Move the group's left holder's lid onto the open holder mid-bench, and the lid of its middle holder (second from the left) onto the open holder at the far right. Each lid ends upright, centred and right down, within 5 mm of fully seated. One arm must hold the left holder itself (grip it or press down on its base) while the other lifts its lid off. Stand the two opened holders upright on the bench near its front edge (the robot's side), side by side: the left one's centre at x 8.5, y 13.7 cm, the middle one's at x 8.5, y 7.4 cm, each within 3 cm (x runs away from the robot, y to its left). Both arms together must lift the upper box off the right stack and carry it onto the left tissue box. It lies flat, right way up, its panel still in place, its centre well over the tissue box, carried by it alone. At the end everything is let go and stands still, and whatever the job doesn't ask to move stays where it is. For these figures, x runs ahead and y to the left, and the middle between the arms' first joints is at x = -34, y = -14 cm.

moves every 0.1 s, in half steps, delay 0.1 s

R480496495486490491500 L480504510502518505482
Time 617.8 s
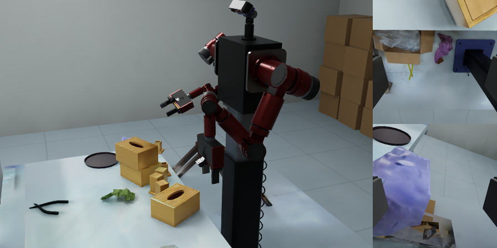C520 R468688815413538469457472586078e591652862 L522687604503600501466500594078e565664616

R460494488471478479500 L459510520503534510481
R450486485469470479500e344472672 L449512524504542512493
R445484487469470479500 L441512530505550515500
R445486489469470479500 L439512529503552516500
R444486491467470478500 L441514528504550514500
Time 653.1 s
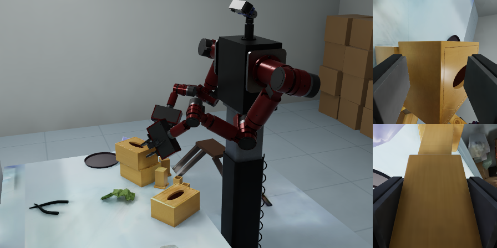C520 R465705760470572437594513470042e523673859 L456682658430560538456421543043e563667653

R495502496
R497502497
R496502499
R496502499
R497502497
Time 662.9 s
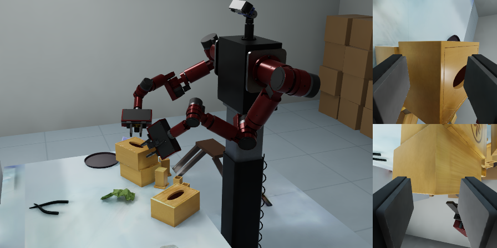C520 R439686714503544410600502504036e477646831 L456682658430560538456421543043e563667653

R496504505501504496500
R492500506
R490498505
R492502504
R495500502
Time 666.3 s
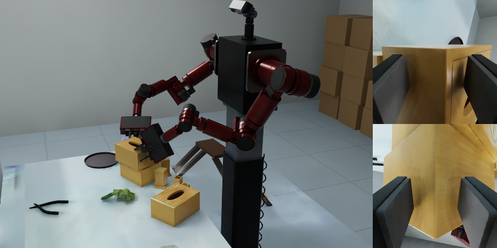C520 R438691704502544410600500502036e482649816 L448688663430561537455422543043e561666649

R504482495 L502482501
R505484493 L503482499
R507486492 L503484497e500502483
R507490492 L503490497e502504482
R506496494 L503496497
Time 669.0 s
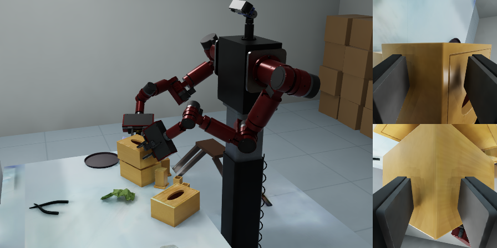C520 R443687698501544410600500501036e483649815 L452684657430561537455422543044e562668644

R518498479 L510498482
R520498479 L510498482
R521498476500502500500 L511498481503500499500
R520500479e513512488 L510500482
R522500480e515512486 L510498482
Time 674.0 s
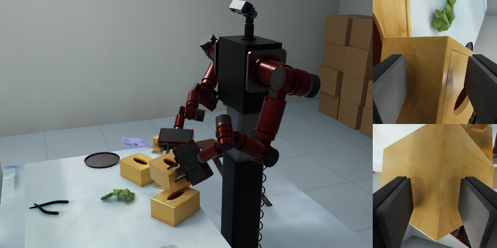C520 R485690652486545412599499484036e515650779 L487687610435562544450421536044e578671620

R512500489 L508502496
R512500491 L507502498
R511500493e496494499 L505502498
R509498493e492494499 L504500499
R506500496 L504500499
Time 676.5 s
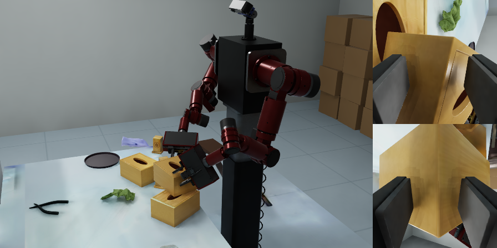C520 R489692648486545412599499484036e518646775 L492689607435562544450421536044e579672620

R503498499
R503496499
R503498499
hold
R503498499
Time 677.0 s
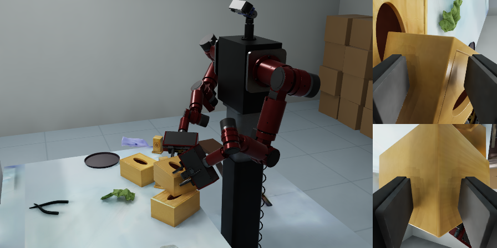C520 R490692648486545412599499484036e518646775 L492689607435562544450421536044e579672620

R503498499 L499500502
R503498497 L499502502
R503498497 L499504502
R503496499 L499506502
R503496499 L499506502
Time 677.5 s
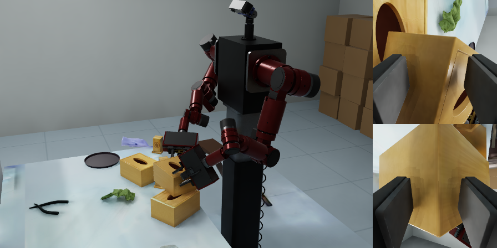C520 R490692648486545412599500484036e519646775 L491689606435561544450421536044e579672620

L498508506
L501506504
hold
hold
hold
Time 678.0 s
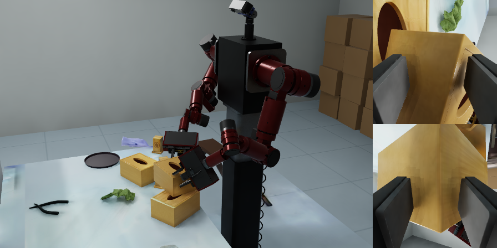C520 R490691648486545412599499484036e518646775 L491690607435561544450421535043e580672620

hold
hold
L499502502
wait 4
L500500500
hold
L501500498
L499500496
L499502491
L500500487
L501500485
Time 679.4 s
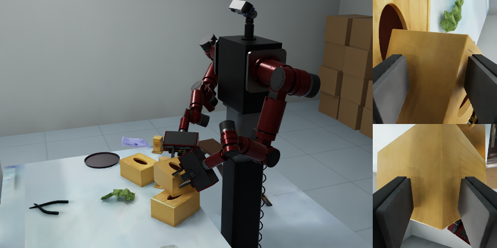C520 R490691648487544411599499485036e518646775 L491690606435561545450421535043e579672620

L501500485
L500500487
L500500487
L500500489
L500500489
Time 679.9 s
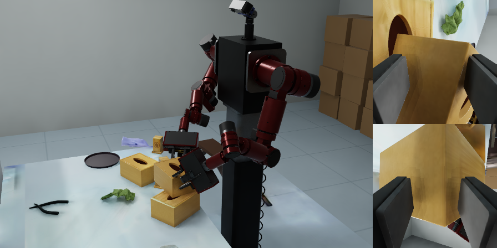C520 R490691648487544411599500485036e518646775 L491690603435561545450421535043e579671617

L499500491
L501500492
L500502494
L500502494
L500500494
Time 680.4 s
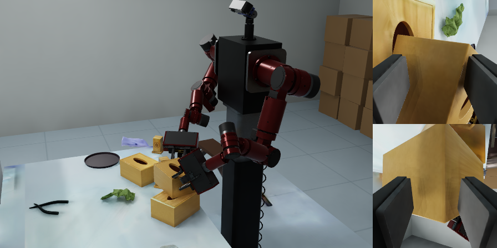C520 R490691648487544411599500485036e518646775 L491690601435561545450421535043e579670616

L501500492
L500500494
L500500494
L500500494
L500500494
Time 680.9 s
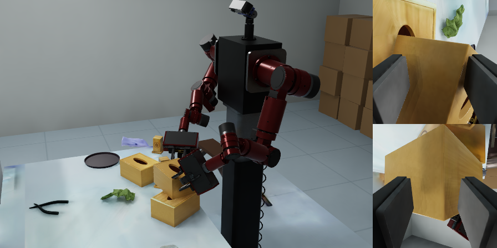C520 R490691648487544411599500485036e518646775 L491690600435561545450421535043e579670615

L500500494
L502502494
L502502494
L500500494
L500500494
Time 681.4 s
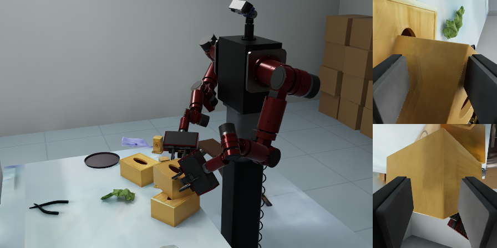C520 R490691648487544411599500485036e518646775 L491690599435561545450421535043e579669614

hold
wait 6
L501500498
L501500496
L501502490
L503502484
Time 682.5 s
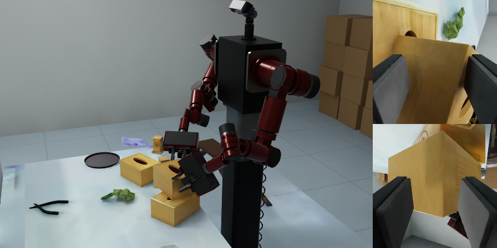C520 R490691648487544411599500485036e518646775 L491690597435561545450421535043e579669613

L503500484
L503500486
L502500488
L504500489
L504500489
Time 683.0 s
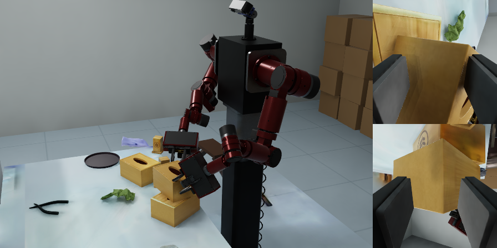C520 R490691648487544411599500485036e518646775 L492690594435561545450421535043e579668611

L501500490
L501502490
L503502492
L502500494
L502500494
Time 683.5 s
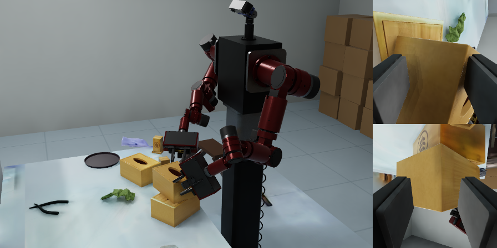C520 R490691648487544411599500485036e518646775 L492690592435561545450421535043e579667609

L502500494
L502500494
L500500494
L500502494
L502502494
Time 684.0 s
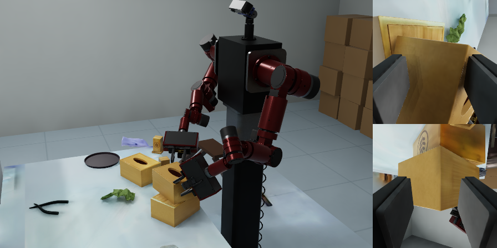C520 R490691648487544411599500485036e518646775 L492690590435561545450421535043e579666608

L502500494
L502500494
L501500496
L501500496
L502500494
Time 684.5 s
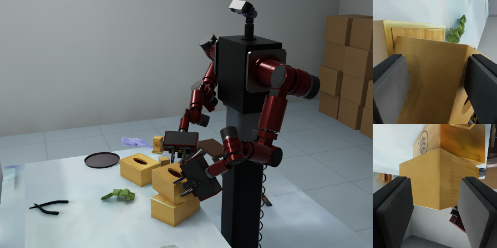C520 R490691648487544411599500485036e518646775 L493690589435561545450421535043e579666607

L502500494
hold
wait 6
L500502500
hold
R502492518500502500540 L509486486
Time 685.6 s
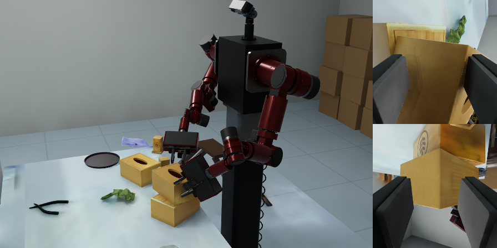C520 R490691648487544411599500485036e517648777 L493690588435561545450421535043e579665606

R504484535500502500540 L518470474
R497482550499502497526 L524460457500500500535
R495482556498500499506 L529456447500500500535
R489484562 L529456447498500499519
R486486563 L527460452
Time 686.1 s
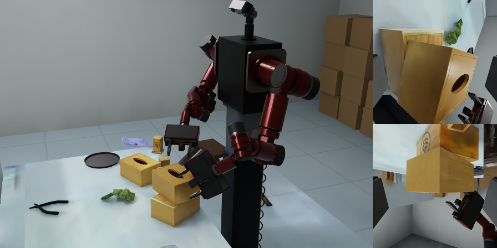C520 R491686658486544411599500485077e512657788 L499682579436561546450421535078e580661600

R484488558 L516476472
R483492549 L503492491
R489498526
R495500507
hold
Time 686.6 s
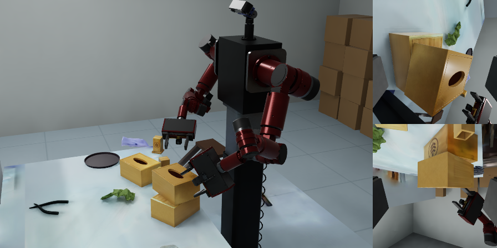C520 R488683669486544411599500484077e507662799 L502678575436562545449421536078e581658595

hold
hold
hold
hold
hold
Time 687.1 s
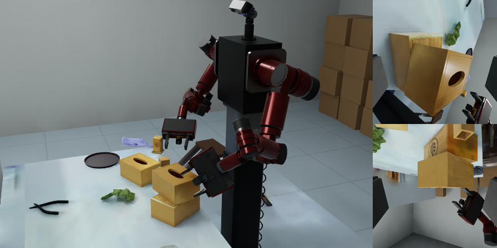C520 R488683669486544411599500484077e507662799 L502678575436562545450421536078e581658595

hold
hold
hold
hold
hold
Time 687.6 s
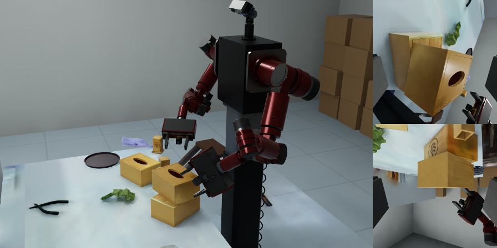C520 R488683669486544411599500484077e507662799 L502678575436562545450421536078e581658595

hold
hold
hold
hold
hold
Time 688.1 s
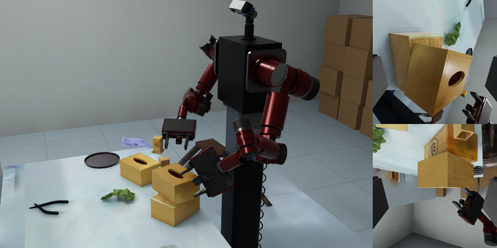C520 R488683669486544411599500484077e507662799 L502678575436562545450421536078e581658595

done
